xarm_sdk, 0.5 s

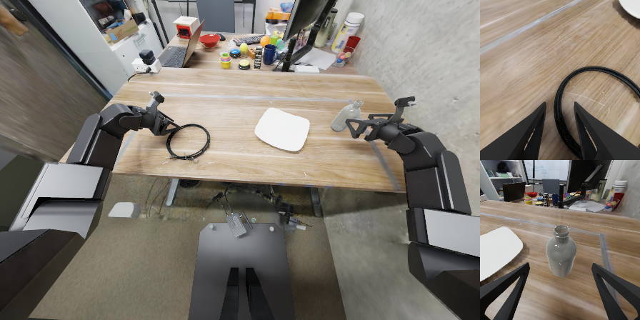R 602 -430 101, 91 25 -33, 26 -97 0, 99. L 625 299 42, 50 -51 -70, -71 -71 1, 44. Base. Camera 220 23 461, 49 0 -87, 0 -100 1
right.set_servo_cartesian([602.5, -430.0, 100.8, -179.6, -70.5, 14.7])
right.set_gripper_position(842)
left.set_servo_cartesian([624.7, 299.0, 41.9, 179.3, -45.3, -44.5])
left.set_gripper_position(370)
base.move(0.0, 0.0, 0.0)

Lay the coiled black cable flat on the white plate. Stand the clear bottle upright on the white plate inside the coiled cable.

right.set_servo_cartesian([616.2, -432.0, 96.9, -180.6, -70.3, 15.5])
left.set_servo_cartesian([626.4, 301.8, 36.7, 179.5, -45.1, -44.5])
left.set_gripper_position(372)
base.move(-0.2, 0.0, 0.0)
